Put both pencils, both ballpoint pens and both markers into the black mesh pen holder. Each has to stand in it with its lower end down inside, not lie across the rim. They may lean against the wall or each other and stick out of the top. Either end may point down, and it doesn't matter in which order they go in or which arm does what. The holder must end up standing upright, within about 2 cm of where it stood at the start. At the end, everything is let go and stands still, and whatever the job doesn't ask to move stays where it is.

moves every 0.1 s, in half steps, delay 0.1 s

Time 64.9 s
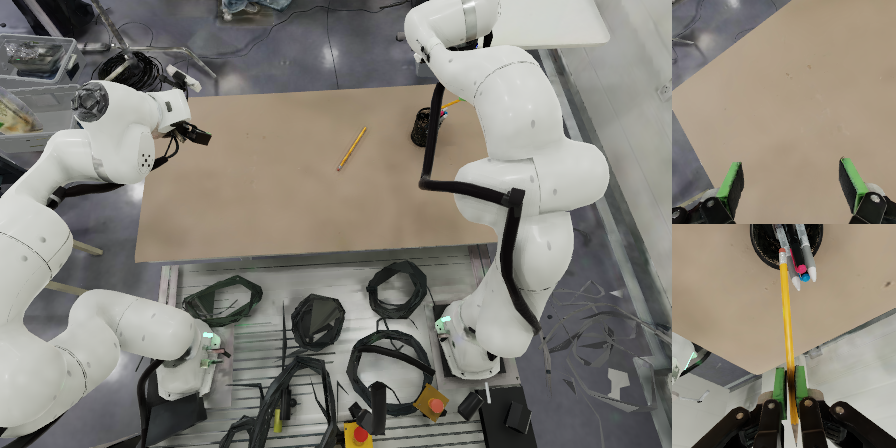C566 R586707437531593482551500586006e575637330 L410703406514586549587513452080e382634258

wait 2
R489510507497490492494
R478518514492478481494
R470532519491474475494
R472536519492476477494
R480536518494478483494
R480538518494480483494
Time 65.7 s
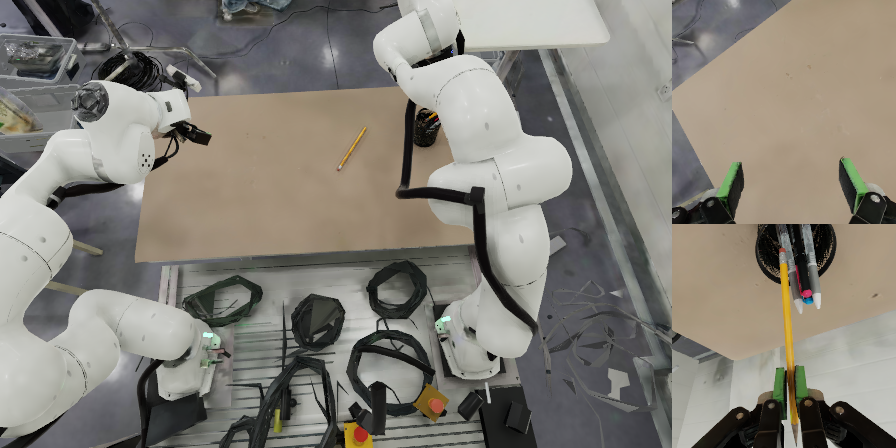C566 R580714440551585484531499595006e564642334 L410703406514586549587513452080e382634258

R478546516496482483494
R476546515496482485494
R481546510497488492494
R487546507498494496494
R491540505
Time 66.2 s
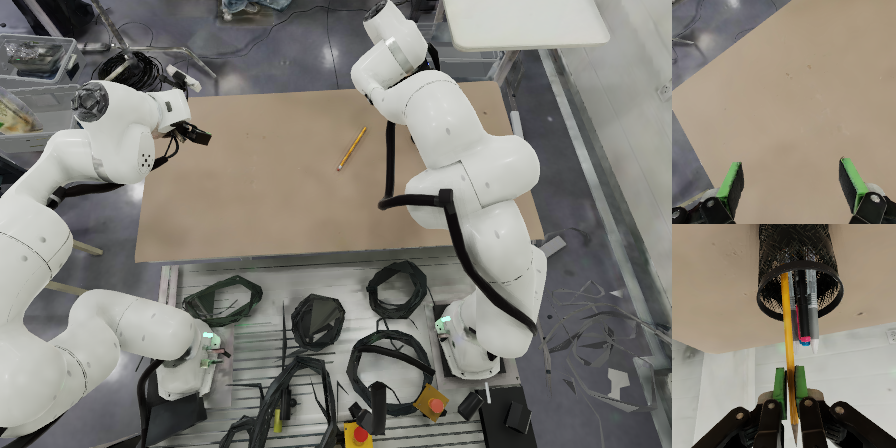C566 R575725443562578488519500598006e557647336 L410703406514586549587513452080e382634258

R494530503
R496512502500502500524
R498508500500500500524
R492486501499496506523
R488468503497494510514
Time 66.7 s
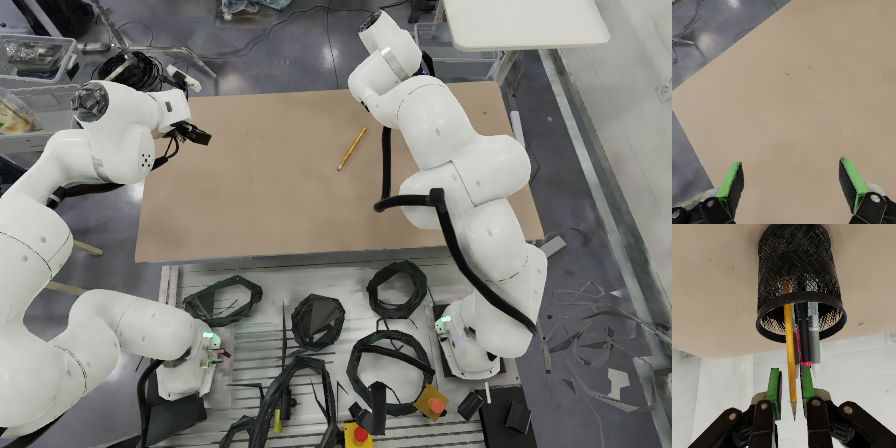C566 R574730444562577488518500598019e556649337 L410703406514586549587513452080e382634258

R482432502492486519505
R477412504487478525500
R482412502489478529500
R490426499487482525500
R496470502492490513500
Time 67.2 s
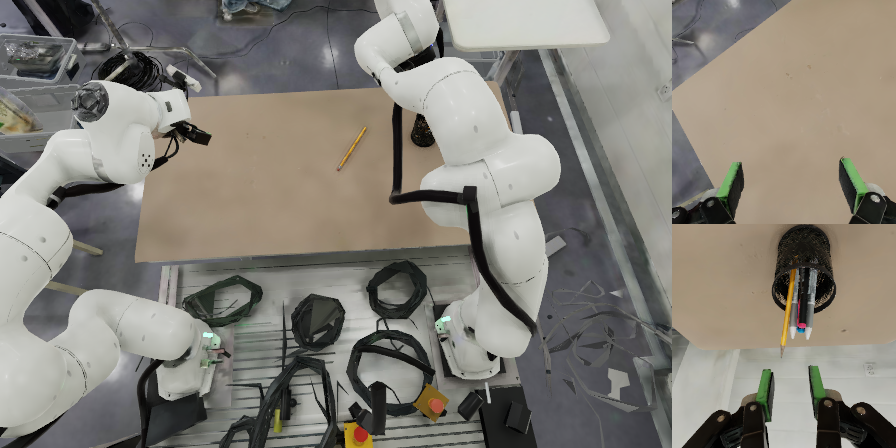C566 R569709444546588490498512599029e564643334 L410703406514586549587513452080e382634258

R494494501
R496508500
hold
hold
hold
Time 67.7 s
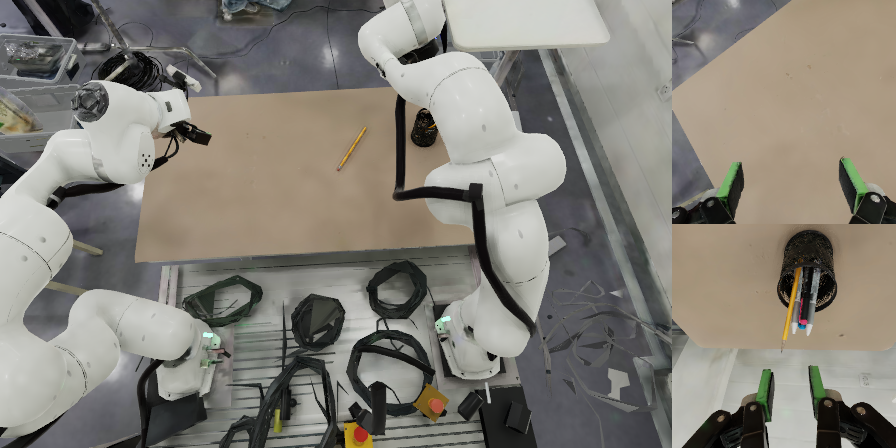C566 R569708444545589490497513599029e565643336 L410703406514586549587513452080e382634258

R494508501498498502500e498502502
R477524504493490505500e495508511
R455548507485480512500e491518527
R436570511476472517500e487530543
R424586512469466525500e490540557
R413600508466460534500e497544564
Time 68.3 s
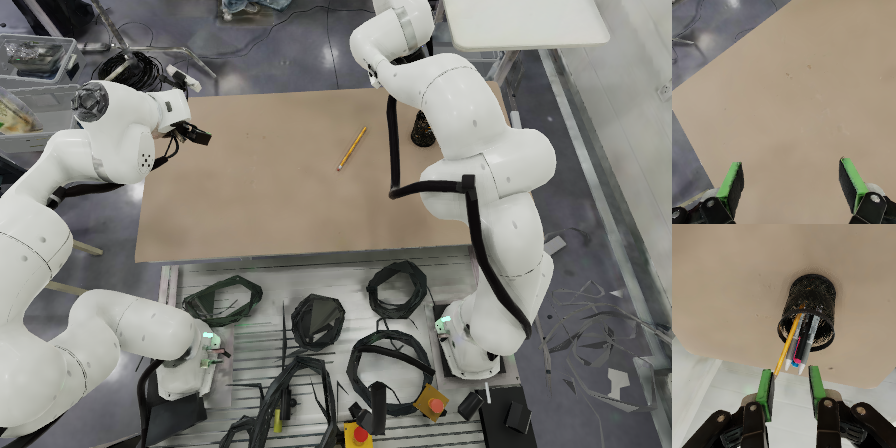C566 R558720445538591485478525594029e564647340 L410703406514586549587513452080e382634258

R405604502465458542500e505546565
R404600497464458548500e515550568
R404590497468460555500e523554569
R408572498471464559500e531552566
R416548497477468560500e536546556
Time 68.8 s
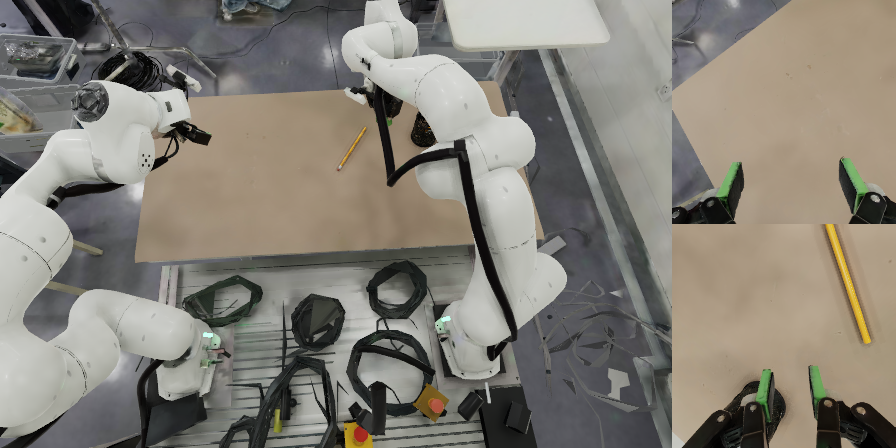C566 R534746444507593465432530567029e566659357 L410703406514586549587513452080e382634258

R426528498483474559500e537542548
R439510503488480551500e536534538
R457500505494486540500e529528529
R473496505496492522500e516518518
R488498499499498508500e505506507
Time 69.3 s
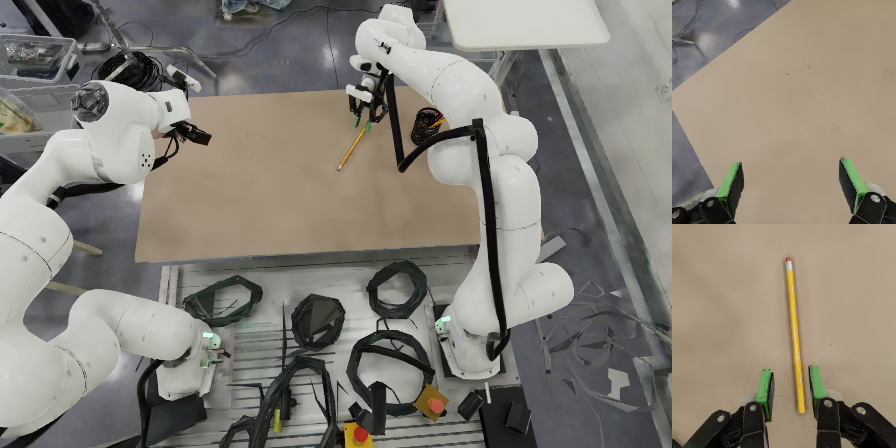C566 R518751445474584452413501549029e574668367 L410703406514586549587513452080e382634258

R494500499
hold
hold
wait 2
R495520491498498500492
R490540483500498500492
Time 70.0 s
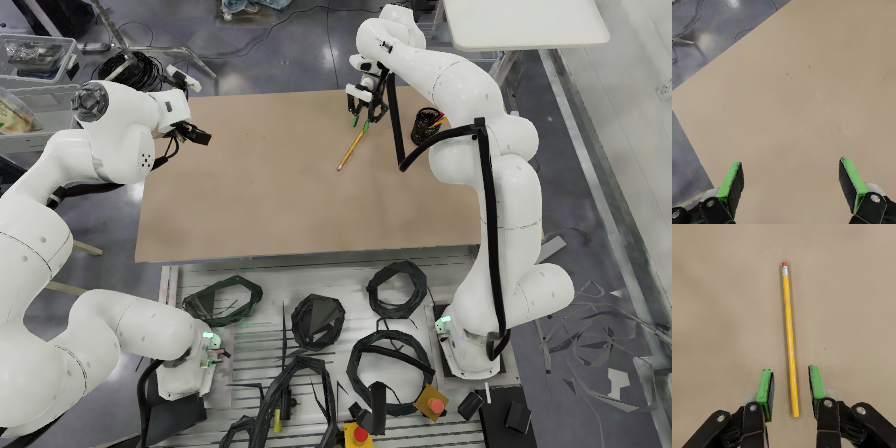C566 R517752444474584452412500548027e575668367 L410703406514586549587513452080e382634258

R488554485500500500495
R491548489
R496528498
R498518502
R498510502
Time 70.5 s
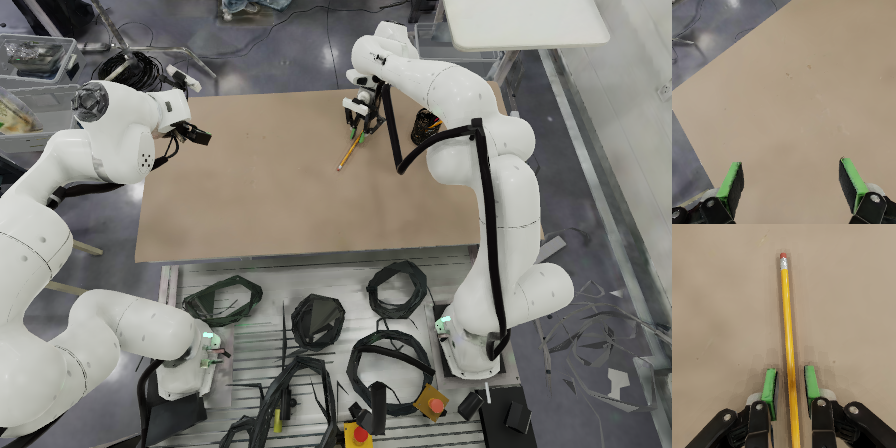C566 R515762442474584452412501548022e574669368 L410703406514586549587513452080e382634258

R498506500
R498504500500500502478
R498504500500500502478
R498502502500500500480
R498502502500500500490
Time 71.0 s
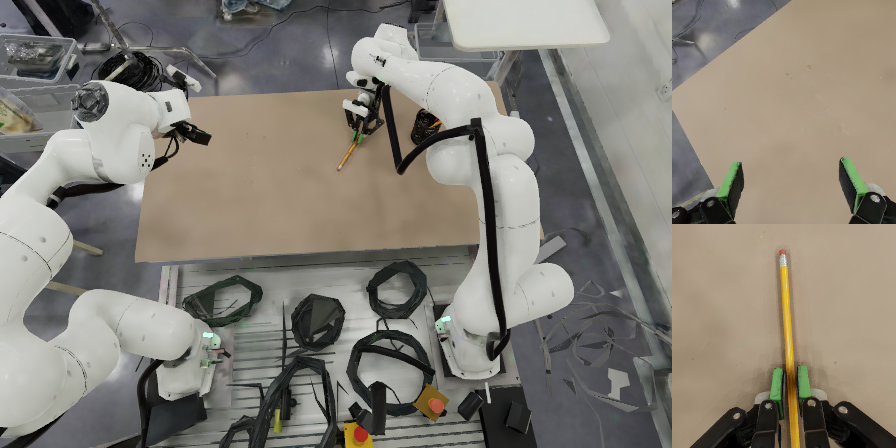C566 R515763441474584452412500548008e574669368 L410703406514586549587513452080e382634258

R498484502502504496494
R500466502503508494494
R502428500508518485494
R504408498511526477494
R500410496513526477494
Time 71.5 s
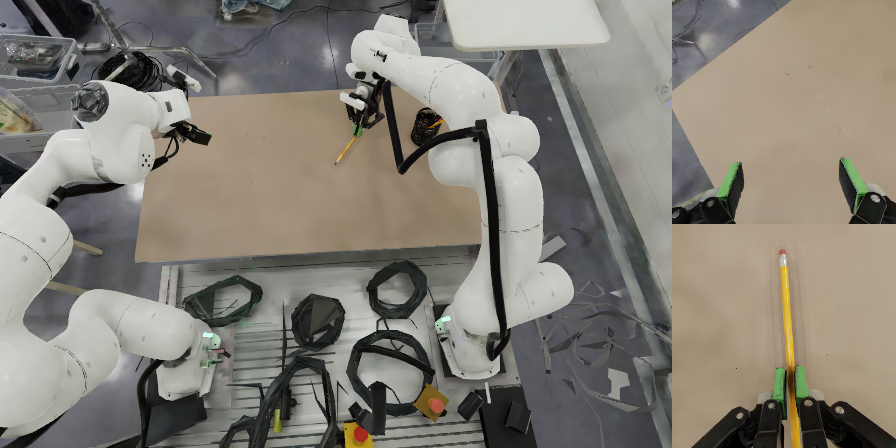C566 R515750443477588459420506559006e574663363 L410703406514586549587513452080e382634258

R500428496510524479494
R504472500505514489494
R502494500
R502506500
hold
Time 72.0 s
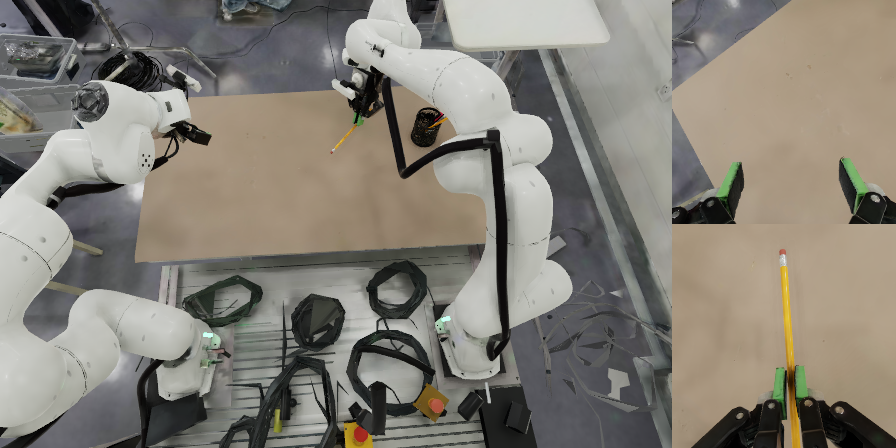C566 R515741442481592466427510568006e573655356 L410703406514586549587513452080e382634258

hold
hold
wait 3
R518496504503504494494e501494494
R568478520511516477494e505474476
R631450535523530458494e513450451
